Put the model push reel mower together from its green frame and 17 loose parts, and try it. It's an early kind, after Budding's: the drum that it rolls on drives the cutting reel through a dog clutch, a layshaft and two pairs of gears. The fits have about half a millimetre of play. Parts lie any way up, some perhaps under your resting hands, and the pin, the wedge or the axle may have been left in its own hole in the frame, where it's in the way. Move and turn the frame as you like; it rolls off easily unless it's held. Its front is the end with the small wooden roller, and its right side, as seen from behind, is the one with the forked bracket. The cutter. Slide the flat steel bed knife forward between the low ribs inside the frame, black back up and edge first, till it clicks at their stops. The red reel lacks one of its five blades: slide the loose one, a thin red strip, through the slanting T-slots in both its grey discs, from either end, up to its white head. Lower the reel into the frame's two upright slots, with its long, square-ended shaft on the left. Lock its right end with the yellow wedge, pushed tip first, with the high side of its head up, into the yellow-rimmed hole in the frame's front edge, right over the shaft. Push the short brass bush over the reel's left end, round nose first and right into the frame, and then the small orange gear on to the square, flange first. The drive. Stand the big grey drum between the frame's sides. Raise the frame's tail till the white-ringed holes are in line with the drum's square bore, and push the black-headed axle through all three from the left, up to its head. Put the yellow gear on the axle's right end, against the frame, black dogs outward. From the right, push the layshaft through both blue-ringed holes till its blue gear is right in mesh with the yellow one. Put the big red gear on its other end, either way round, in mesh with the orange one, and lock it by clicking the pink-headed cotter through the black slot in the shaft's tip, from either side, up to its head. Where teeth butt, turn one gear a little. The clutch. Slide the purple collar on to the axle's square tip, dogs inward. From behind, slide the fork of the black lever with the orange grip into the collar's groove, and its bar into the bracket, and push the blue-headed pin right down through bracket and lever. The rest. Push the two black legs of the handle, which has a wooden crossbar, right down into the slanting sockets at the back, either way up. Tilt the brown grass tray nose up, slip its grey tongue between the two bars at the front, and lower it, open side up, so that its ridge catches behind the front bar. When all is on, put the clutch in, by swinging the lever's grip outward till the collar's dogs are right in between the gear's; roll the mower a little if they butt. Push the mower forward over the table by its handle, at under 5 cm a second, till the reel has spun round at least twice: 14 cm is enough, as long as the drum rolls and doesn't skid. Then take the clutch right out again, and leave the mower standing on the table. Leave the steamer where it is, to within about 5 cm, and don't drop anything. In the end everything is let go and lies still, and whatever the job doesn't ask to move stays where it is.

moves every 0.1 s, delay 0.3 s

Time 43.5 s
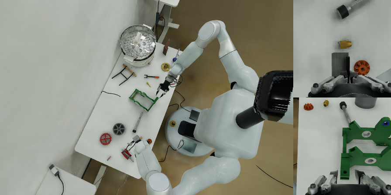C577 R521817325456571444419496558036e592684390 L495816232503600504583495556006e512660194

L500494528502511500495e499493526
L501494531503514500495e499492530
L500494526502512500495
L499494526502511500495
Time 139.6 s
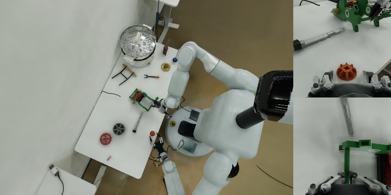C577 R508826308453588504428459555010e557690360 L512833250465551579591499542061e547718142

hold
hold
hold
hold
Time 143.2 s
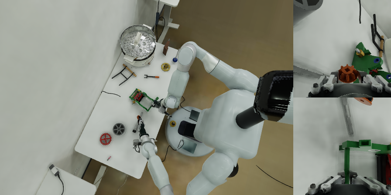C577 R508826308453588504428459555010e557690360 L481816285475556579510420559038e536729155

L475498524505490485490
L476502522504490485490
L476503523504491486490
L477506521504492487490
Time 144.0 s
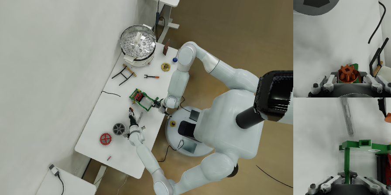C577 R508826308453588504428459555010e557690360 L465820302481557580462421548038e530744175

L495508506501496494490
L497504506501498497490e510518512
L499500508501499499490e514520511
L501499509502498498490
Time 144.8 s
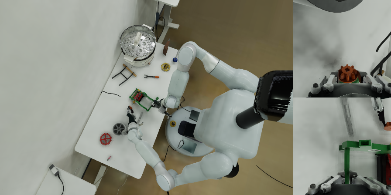C577 R508826308453588504428459555010e557690360 L465826307482557580449425542038e535755183

L499496504
L498496500
L498497501
L498497501
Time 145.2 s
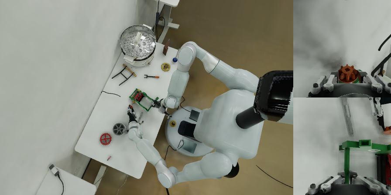C577 R508826308453588504428459555010e557690360 L465827309482557580447426541038e537757185

L498496501
L498497501
L499498501
L499498501
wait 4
L503499502
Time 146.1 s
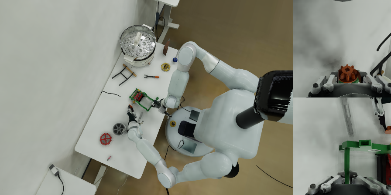C577 R508826308453588504428459555010e557690360 L465826309482557580447426541038e537757185

L506497504499500501490
L506498504
L506500503e510510504
L505502502e511512506
L506499506
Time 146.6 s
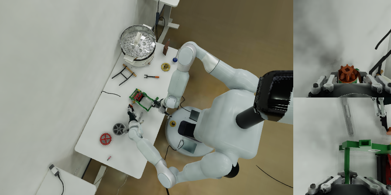C577 R508826308453588504428459555010e557690360 L466824311481557580448425541038e538758186

L505500505
L505501505
L507502505
L506502504e507507504
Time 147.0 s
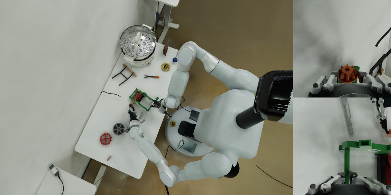C577 R508826308453588504428459555010e557690360 L467825311481558580448425542038e540761187

L505501503e506506504
L503500502
hold
hold
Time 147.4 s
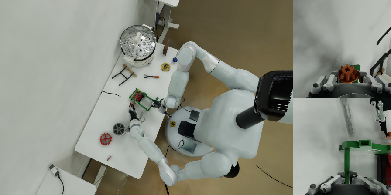C577 R508826308453588504428459555010e557690360 L468825313481558579448426542038e541762188

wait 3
L502500503
L504500506499500498490
L504500506
L504499505
L503500504e506506505
L504500505e507507506
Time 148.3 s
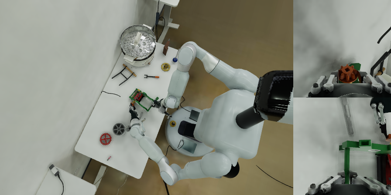C577 R508826308453588504428459555010e557690360 L470825314482559579447427542038e542763189

L503499504
L501499502
L501499502
L502500502
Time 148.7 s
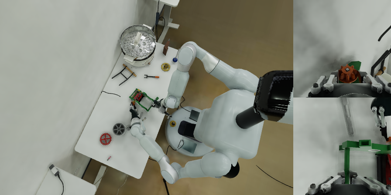C577 R508826308453588504428459555010e557690360 L470825315482559579447427542038e543764190

L502500502
L501499502
L501499502
L501500502
L501500502
L501499502
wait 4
R500500500500500500518 L501500501500500500514
R500500500500500500518 L501500501500500500508
R500500500500500500515 L500500500500500500506
R500500500500500500505 L498501497
L498501497
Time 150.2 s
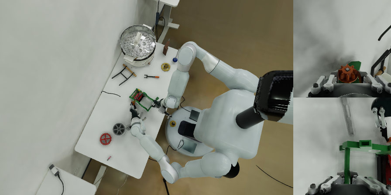C577 R508826308453588504428459555024e557690360 L471825316482559579447427542045e543764191

L498501497
L498501497
R504492500 L499496491
R508485499 L501491484
R511475500 L500487478498501502500
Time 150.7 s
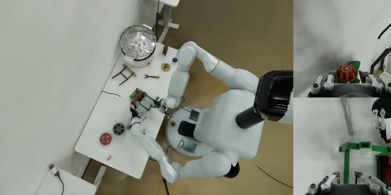C577 R508826308453588504427459555027e557689361 L471824316482559579447427542045e543764189

R513470500 L500485476497502504500
R507480501 L496487480493506508500e500494487
R500492501 L494492483490509511500e494493494
R499498502 L492490487491510511500
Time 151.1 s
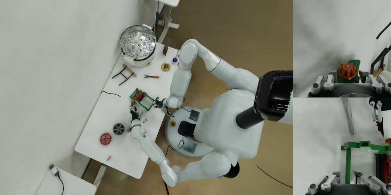C577 R513818307454589504427459555027e559685362 L472820307483561577451427547045e543762184

Re497494494 L491491485490511511500
R499499501e497493494 L491492485489511511500
R499499501 L491491485490512511500
L491491485490512511500
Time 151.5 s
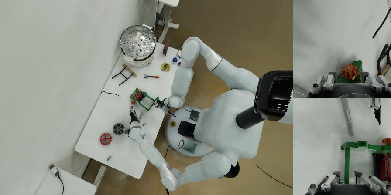C577 R513817307453588504428460556027e560683363 L470818302485568571469428562045e540758181

L490492484490512510500
L491492486490513509500e480476494
L489492484490513510500e478472493
L489492483490513510500
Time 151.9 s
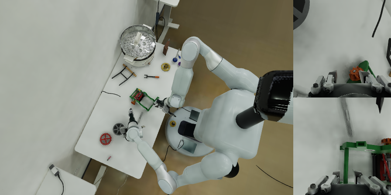C577 R513816308453588504428459555027e559681362 L468815296487577562495437577045e533750179

L491493484490513509500
L491492485490513508500
L490491485490514508500e470447493
L488491483490514508500e464430495
